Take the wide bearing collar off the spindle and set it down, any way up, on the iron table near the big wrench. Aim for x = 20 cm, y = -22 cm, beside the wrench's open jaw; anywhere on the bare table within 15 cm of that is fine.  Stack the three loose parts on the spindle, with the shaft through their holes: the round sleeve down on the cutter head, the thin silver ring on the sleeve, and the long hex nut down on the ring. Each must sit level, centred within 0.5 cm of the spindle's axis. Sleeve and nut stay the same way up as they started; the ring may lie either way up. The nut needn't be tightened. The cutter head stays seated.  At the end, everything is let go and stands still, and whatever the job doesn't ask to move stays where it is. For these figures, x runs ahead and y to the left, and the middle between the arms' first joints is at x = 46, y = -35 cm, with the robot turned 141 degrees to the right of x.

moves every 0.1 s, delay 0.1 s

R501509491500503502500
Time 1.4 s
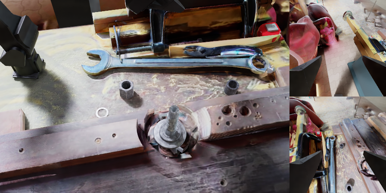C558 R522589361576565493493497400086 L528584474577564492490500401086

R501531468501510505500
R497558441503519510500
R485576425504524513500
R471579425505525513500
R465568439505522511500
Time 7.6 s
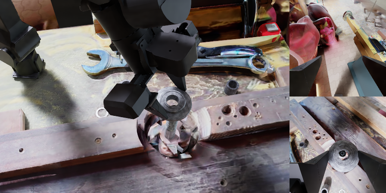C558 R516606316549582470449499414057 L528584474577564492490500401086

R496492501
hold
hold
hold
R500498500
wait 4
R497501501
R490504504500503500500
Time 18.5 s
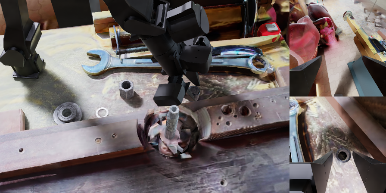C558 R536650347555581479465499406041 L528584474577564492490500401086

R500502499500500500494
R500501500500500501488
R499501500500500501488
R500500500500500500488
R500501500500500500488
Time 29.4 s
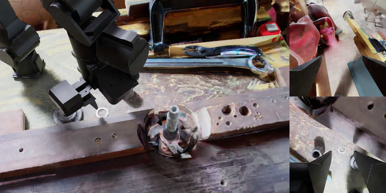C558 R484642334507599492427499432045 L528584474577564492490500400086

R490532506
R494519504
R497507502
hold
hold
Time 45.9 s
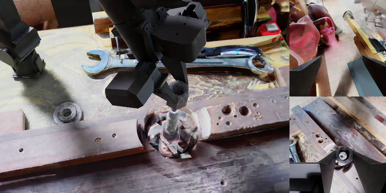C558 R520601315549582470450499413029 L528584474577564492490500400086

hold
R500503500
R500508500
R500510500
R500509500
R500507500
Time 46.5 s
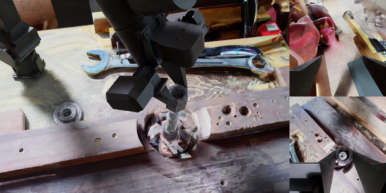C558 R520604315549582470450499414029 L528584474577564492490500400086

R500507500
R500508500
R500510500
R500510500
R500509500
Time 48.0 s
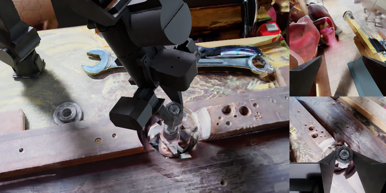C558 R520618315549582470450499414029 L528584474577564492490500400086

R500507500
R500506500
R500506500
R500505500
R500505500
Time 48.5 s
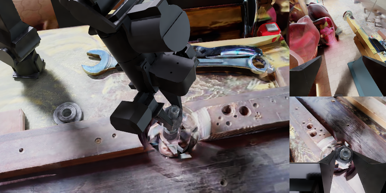C558 R520621315549582470450499414029 L528584474577564492490500400086

R500504500
R500504500
R500505500
R500505499
R500505500
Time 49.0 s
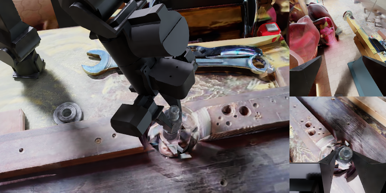C558 R520623315549582470450499414029 L528584474577564492490500400086

R501504500
R500505500
R500505500
R500503500
R500501500500500500524
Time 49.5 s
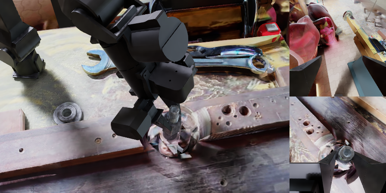C558 R520625315549582470450499414029 L528584474577564492490500400086

R500501500500500500524
R500501500500500500516
hold
hold
hold
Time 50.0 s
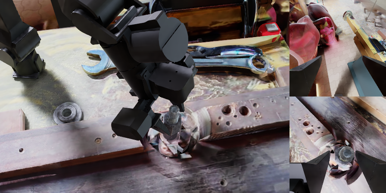C558 R520625315550581470450499414052 L528584474577564492490500400086

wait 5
R490492506
R480483512
R473473516
R471468518
R472463517
R474462515
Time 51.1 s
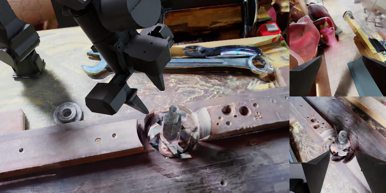C558 R508612322550581470450499414052 L528584474577564492490500400086

R485477509
R495492503
hold
hold
hold
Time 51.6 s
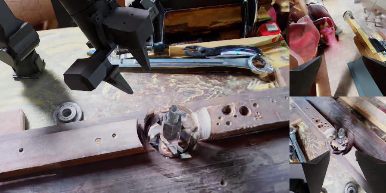C558 R504606324550581470450499414052 L528584474577564492490500400086

hold
hold
hold
hold
hold
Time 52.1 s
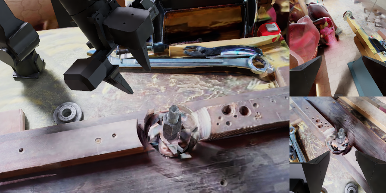C558 R504606324550581470450499414052 L528584474577564492490500400086

hold
hold
hold
hold
hold
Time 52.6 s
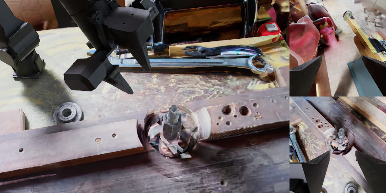C558 R504606324550581470450499414052 L528584474577564492490500400086

done
